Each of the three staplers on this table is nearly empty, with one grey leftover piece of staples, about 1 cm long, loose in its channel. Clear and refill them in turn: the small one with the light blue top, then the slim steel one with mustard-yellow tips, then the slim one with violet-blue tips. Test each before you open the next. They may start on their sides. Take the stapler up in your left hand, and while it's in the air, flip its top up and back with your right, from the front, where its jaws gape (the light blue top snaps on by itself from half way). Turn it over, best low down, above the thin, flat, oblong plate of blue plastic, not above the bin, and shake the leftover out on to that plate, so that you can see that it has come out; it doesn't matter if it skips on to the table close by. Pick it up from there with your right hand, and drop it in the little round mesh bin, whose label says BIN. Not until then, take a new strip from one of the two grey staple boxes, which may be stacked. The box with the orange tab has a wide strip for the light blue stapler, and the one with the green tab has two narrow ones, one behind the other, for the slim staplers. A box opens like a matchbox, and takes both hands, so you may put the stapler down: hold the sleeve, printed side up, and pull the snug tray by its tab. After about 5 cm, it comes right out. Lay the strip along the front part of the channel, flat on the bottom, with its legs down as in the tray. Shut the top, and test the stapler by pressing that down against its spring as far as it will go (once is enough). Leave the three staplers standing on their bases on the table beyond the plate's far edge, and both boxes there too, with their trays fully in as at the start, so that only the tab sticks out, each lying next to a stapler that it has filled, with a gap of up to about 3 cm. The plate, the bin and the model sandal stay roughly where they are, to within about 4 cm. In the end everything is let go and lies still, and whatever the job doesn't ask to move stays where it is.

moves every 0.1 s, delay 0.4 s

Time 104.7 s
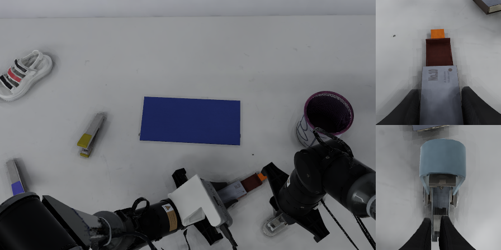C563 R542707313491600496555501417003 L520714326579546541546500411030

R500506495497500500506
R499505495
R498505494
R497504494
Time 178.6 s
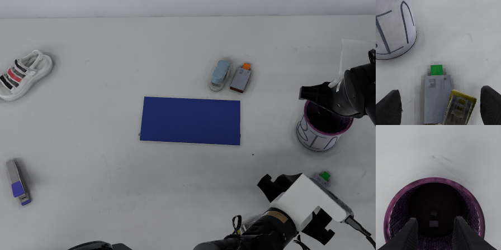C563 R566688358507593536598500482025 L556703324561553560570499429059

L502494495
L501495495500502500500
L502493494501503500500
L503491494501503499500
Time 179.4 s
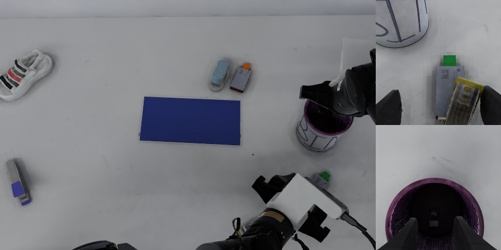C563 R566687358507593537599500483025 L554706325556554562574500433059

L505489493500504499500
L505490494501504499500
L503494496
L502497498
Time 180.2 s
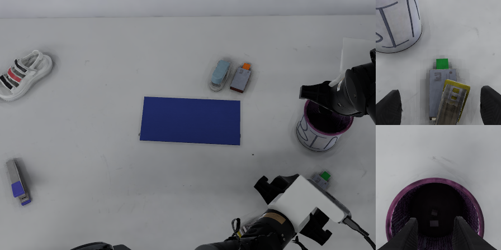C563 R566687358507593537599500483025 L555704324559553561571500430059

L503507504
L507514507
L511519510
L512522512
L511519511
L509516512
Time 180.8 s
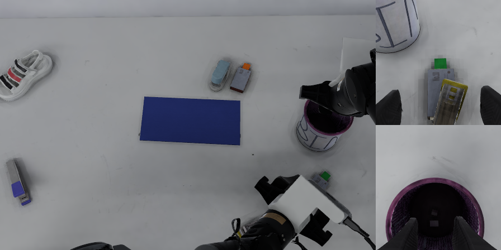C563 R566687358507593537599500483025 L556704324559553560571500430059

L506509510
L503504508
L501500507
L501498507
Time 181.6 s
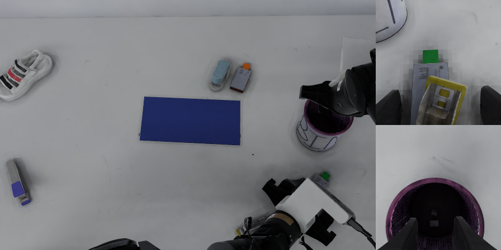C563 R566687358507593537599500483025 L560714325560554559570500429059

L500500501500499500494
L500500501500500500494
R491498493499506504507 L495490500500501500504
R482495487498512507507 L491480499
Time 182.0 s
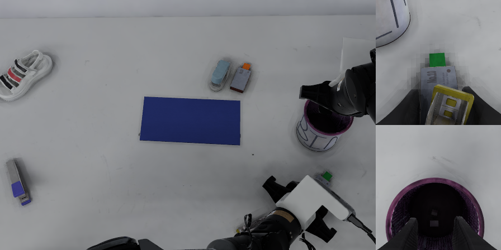C563 R566687358507593537599500483025 L560713327560554559571500429031

R475494482496518509500 L481482499501503500500
R473495479495521510500 L472489499501505500500
R474495479495521510500 L463499500500505500500
R476495479495521510500 L458504500500506500500
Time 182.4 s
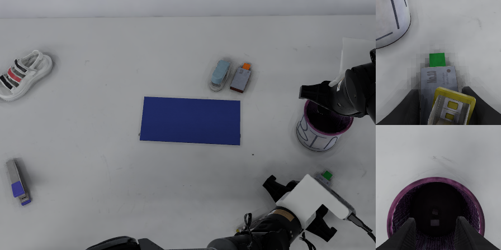C563 R565686357506593536598501481030 L560712327560554559571499429031

R484496485496515507500 L469502499501504499500
R486497487496514506500 L469501498501504498500
R486498487496513505500 L465500499501504497500
R485499486495514506500 L462500498501505497500
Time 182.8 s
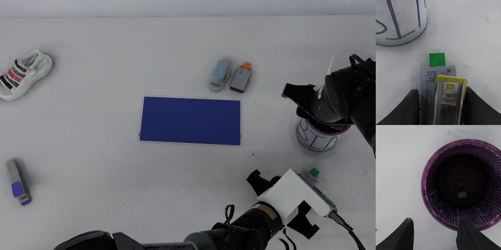C563 R555684351503595532591510461031 L551709327562554557567500426031

R483504484494514505500 L460500499501505497500
R482510483493514504500 L460501498500506497500
R482514482492514503500 L459502496500506497500
R488513486494511502500 L471501497500504497500
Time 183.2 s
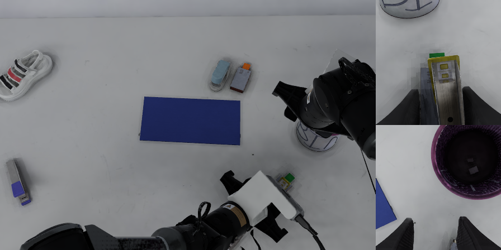C563 R550682348501596529583515447031 L539711326565556552562500422031

R487523484491511501500 L473504496500504497500
R484533480488511500500 L470508496500505497500
R483540477486512499500 L466511495499505497500
R482544474485513499500 L475513495499504498500
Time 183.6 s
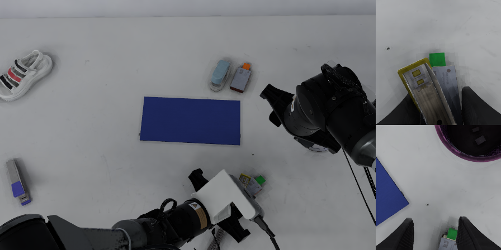C563 R543682343499597526574518436031 L525711326568556547557499418031

R481544473485514499500 L486514495499503499500
R482543473486514499500 L494514497
R489532480489510498500 L496513498
R491528483490508498500 L496513498
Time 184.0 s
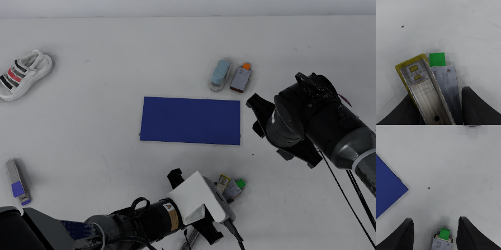C563 R537689339499598519566514427031 L516712325572555542551499414031

R491527484491508499500 L495512498
R491527485491508499500 L495511498
R492525485492507499500 L496511498498499501500
R495522485492506498500 L496511498
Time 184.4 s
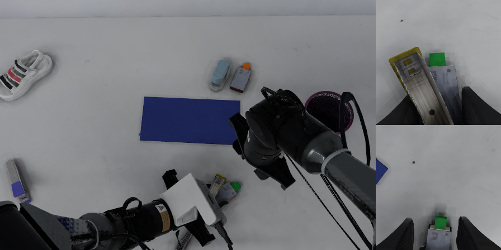C563 R529698334500600509557507418031 L515713324574553541548499413031

R497519486492505498500 L496510499
R499518486492505497500 L496509499
R501515488494504497500 L496508499498499502500
R503511491495503498500 L498506499
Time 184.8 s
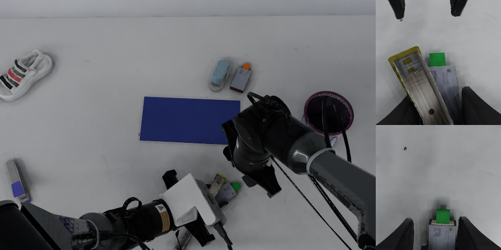C563 R525703332499600505551505414031 L515713324574553540548499412031

R503508494496502498500 L499504500499499502500
R504508495497501498500 L501502501500500502500
R503508496497501498500 L502499502501501501500
R504507496497501498500 L502499502
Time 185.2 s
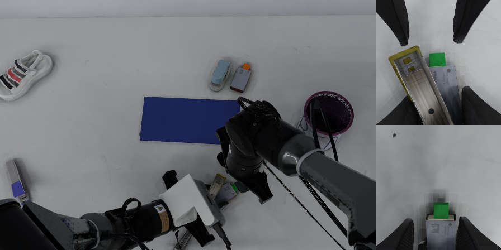C563 R523706330499600502549503413031 L515713324575552540548499412031

R504507495497501497500 L502499502
R505507494496501497500 L502500502
R505507494496501497500 L502500502
R505507494496501497500 L502499502
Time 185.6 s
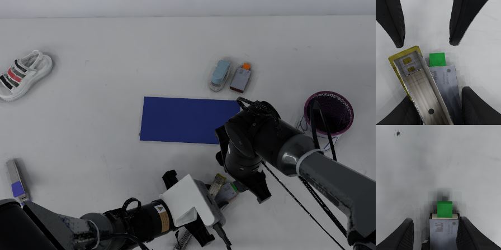C563 R522707331498600503548504413031 L515713324575552541548499412031

R505507494496501497500 L502500501
R505506495497501498500
R504504495497500498500
R503502496
R503502496
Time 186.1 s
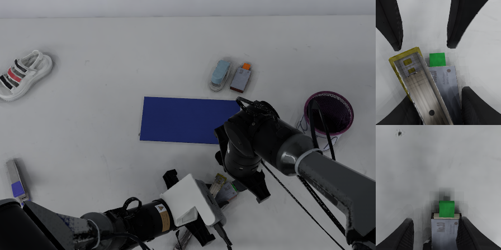C563 R522707331498600503548503412031 L515713325575552540548499412031

R502501498
hold
hold
R502508500
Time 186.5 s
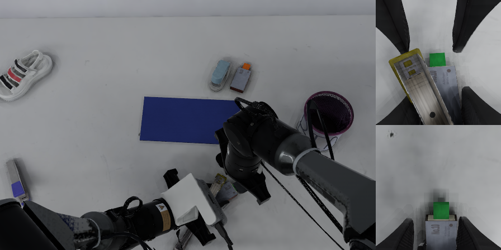C563 R523708330499600501548501412031 L515713325575553540548500412030

R504515500500499500500
R505520501500498500500
R504521503
R503514503
R502508503
R501503502
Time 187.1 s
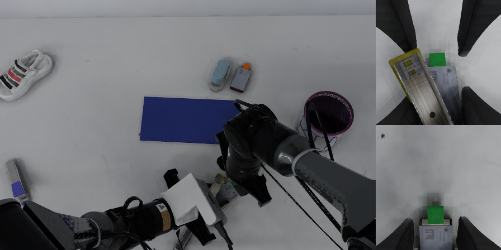C563 R524711329500600499548499413031 L515713325575553540548500412030

R501501502
R501501502501499500495
R501502502501499500495
R501501502501500500492
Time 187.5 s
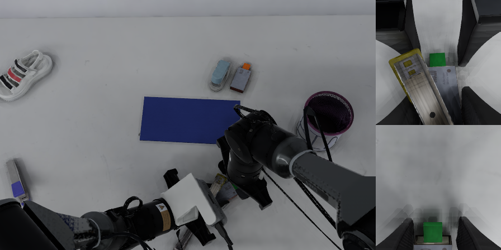C563 R524715329500600499549499413031 L515713325575553540548500412030

R501501501501500500492
R501501501500500500492
R500500501500500500492
R500499501500500500492
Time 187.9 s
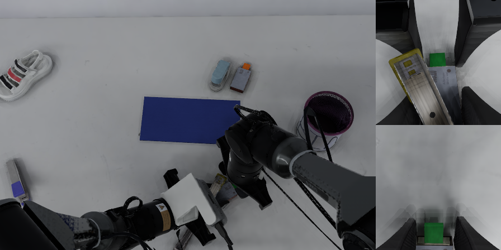C563 R524715329500600500550500413026 L515713325575553540548500412030

R500499501500500500493
R500499501500500500495
R500499500500500500495
R499499500500500500495
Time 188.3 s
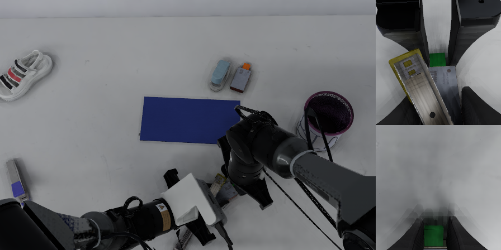C563 R525715330500600500550500413015 L515713325575553540548500412030

R500500500500500500495
R505500503500500500506
R510500506 L500501500
R514500509
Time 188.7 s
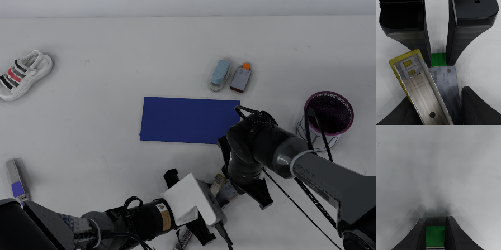C563 R525715330500600500550500413012 L515713325575553540548500412030

R515500509
R515500509
R515500509
R515500508
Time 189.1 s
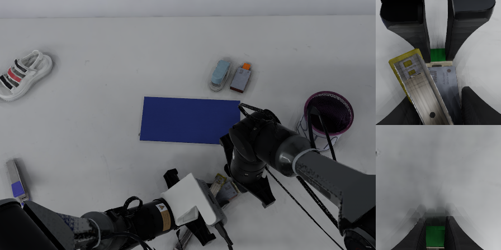C563 R526715331500600500550500413012 L515713325575553540548500412030

R514500508
R508500505
R504500503
hold
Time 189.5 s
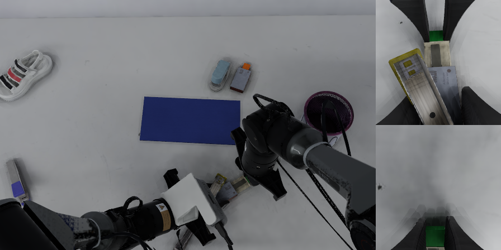C563 R532715334500600500550500413012 L515713325575553540548500412030

hold
hold
hold
R499500500501500500514
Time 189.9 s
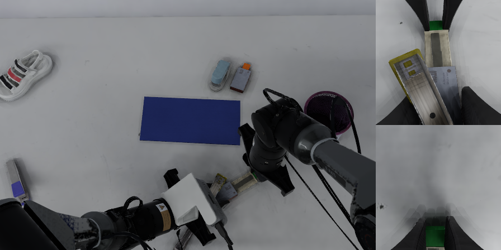C563 R534715335500600500550500413012 L515713325575552540548500412030

R499500500501500500508
hold
hold
hold
hold
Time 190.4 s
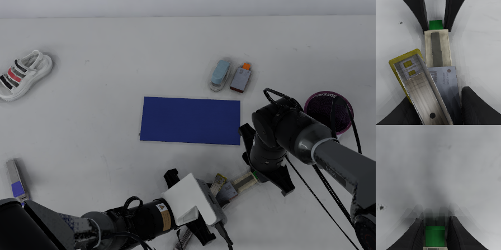C563 R535715335500600500550500413019 L515713325575552540548500412030

hold
hold
hold
R500493499
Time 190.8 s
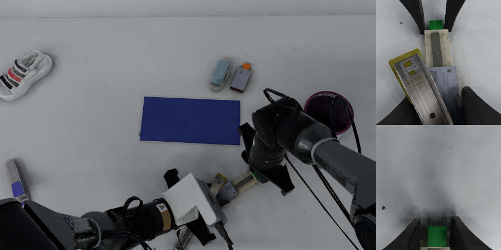C563 R534715336500600500550501413021 L515713325575552540548500412030

R500487500
R498483498499500502500
R495481496497500504500
R489483495496499507500
R486487494495499509500
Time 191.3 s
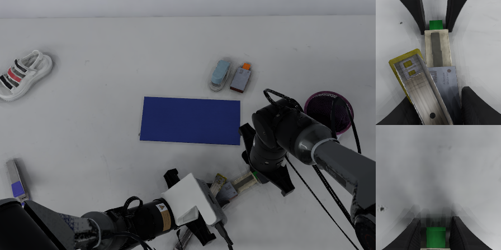C563 R535715335500600500549500413021 L515713325575552540548500412030

R487490494495500510500
R489492495495500509500
R491492496496501507500
R493496498497501506500
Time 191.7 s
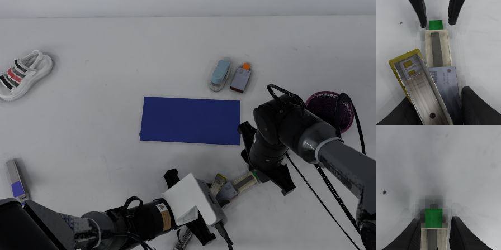C563 R533711334497600498550500414021 L515713325575552540548500412030

R494499498498501505500
R494502499498500505500
R495503499498500504500
R496502499498501503500
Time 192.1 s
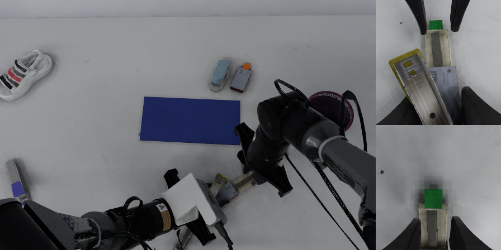C563 R530710332490599494550500414021 L515713325575552540548500412030

R498502499498501502500
R498502499498501502500
R498502499
R499502499
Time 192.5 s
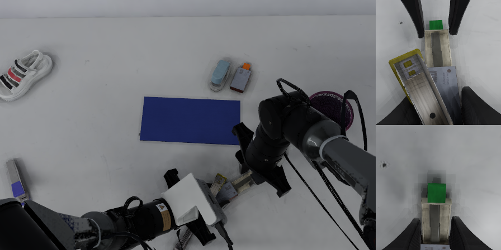C563 R529710332487599493551501414021 L515713325575552540548500412030

hold
hold
hold
hold
hold
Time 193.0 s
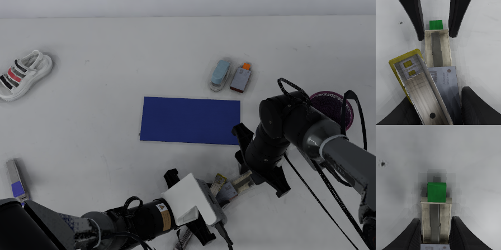C563 R529711332486599492550501414021 L515713325575552540548500412030

R500503500
R500506500
R501507500
R501508501
R501509501
R500508501
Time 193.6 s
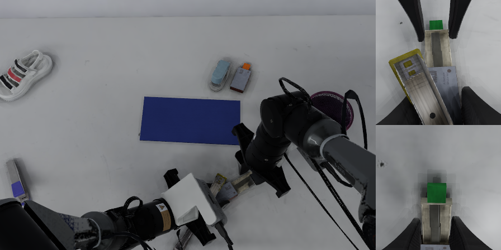C563 R529711332485599492550500414021 L515713325575552540548500412030

R500507500
R500504501
hold
hold
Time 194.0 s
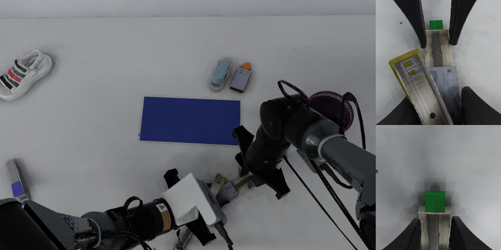C563 R529714332485599491550500414021 L515713325575552540548500412030

hold
R500500500500499501495
R500500500500499500495
R500500500500500500492
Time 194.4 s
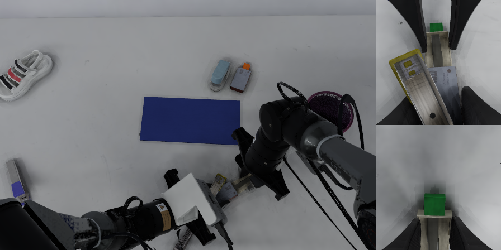C563 R529715332485599491550500414021 L515713325575552540548500412030

R500500500500500500493
R500500500500500500494
R500500500500500500495
R500500500500500500495
R500500500500500500495
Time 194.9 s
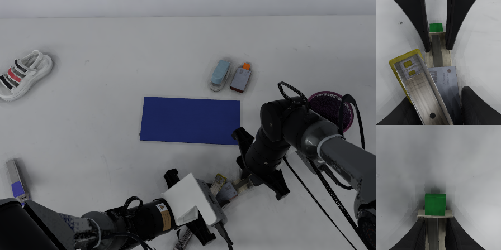C563 R529715332485598491551500414012 L515713325575552540548500412030

R500500500500500500495
R500500500500500500495
R500500500500500500506
hold
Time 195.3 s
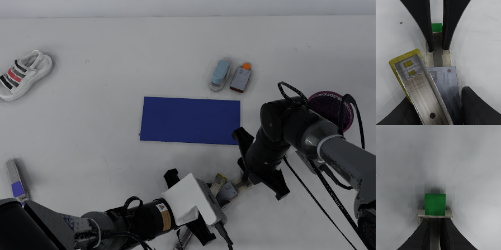C563 R529715332485598491551500414007 L515713325575552540548500412030

hold
hold
R500495500 L500500500500500500515
R500490500 L500500500500500500515
R500486500 L501497501500500500509
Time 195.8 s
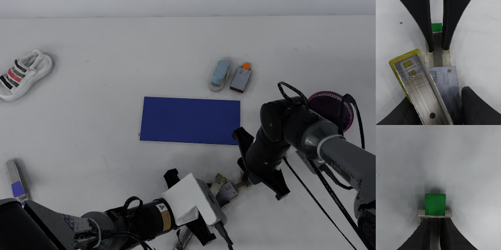C563 R529715332485598491551500414007 L515713325575552540548500412030

R500482500 L501497499
R499479501 L498490497
R499478501 L494483495
R500474489503498501500 L492479494
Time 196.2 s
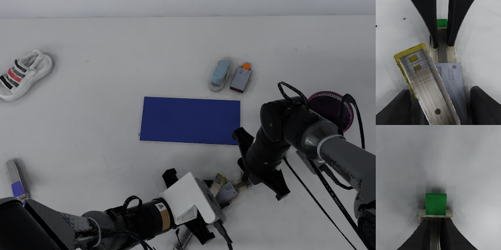C563 R529715332485598491551500414007 L515714326574553541549499413044

R502471477505496502500 L494474495501500497500
R503471469506495503500 L497471497502500495500
R502473465507494503500 L500475501502500495500
R501473465507493503500 L502481503502500495500
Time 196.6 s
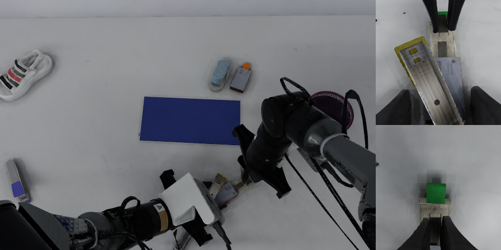C563 R529711331484598491551500414007 L513714324572556540548500412044

R500474466507493504500 L504485503502500495500
R500475466507493504500 L504485503503500495500
R500475466507493503500 L504485504503500495500
R500476466507493503500 L505485504503500495500
